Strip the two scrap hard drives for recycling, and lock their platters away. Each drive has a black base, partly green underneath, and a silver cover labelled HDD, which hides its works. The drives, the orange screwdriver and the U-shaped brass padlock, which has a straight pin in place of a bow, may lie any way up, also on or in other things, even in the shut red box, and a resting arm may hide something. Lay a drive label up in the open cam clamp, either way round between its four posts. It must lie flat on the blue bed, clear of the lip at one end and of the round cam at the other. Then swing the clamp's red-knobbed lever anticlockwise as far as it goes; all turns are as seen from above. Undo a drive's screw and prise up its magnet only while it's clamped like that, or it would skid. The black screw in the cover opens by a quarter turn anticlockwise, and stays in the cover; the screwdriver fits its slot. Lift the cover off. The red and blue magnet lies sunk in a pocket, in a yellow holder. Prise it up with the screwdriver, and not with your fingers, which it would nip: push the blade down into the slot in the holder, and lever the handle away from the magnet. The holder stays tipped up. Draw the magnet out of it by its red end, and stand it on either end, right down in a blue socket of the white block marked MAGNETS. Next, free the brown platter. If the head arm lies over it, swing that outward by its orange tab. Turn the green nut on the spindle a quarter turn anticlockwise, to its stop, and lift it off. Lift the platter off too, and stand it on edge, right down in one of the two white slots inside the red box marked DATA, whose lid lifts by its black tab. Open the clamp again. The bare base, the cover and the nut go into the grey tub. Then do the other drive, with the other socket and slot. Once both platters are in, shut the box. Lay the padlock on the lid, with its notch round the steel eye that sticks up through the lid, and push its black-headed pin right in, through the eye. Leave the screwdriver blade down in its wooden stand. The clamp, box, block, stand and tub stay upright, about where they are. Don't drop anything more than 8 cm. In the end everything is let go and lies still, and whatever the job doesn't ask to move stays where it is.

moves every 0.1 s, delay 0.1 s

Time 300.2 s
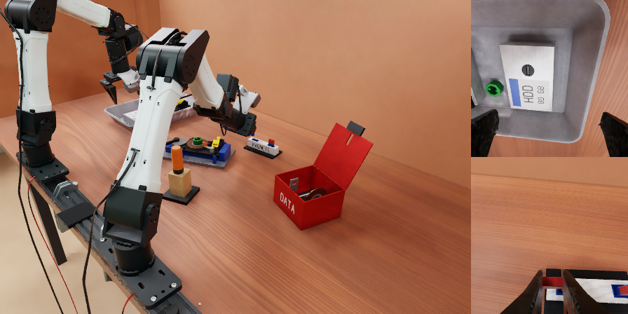C530 R511616492550556566579501439017 L405604527504599510429510431086

R509502489500503500490
R509502489500503500490
R509502489500503500490
R508500492
R505497496
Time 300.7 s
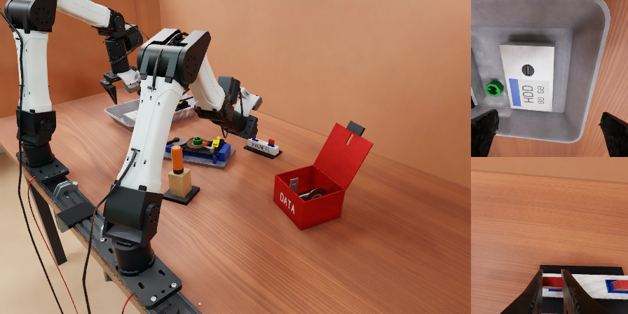C530 R513617490551557565578501438017 L405604527504599510429510431086

R501495499
R500495500
R500495501
R500494501
